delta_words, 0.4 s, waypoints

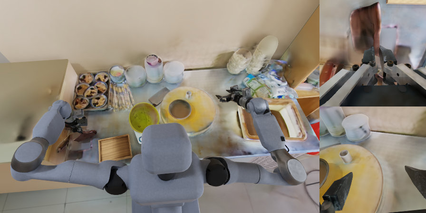R 409 1043 732, -39 58 71, 88 1 47, 88. L -539 1141 489, 1 100 -1, 23 -1 -97, 9. Camera 1273, -1 86 51, 100 1 0

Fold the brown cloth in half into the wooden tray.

L right 60 up 5 away 19 cw 2 close 9
